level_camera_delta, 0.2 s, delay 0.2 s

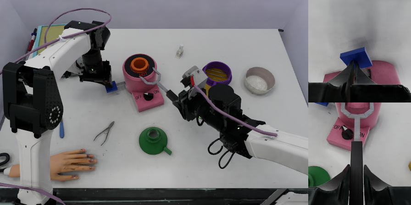R 78 605 363, -61 35 71, 76 0 65, 18. L -165 672 468, -9 100 2, -1 -2 100, 0. Camera 727, 0 86 51, 100 -1 0

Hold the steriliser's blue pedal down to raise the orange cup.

R490491513502500502482 L500518501499500500500
